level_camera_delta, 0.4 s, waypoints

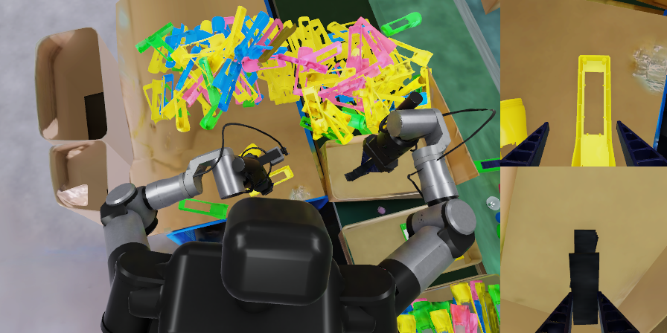R 386 1107 378, -9 100 -3, 55 2 -84, 26. L 65 1112 351, 45 85 27, 48 3 -88, 69. Camera 1231, 1 95 32, 100 -1 0

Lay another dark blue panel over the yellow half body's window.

R397463492500504499496 L396485521523477464501
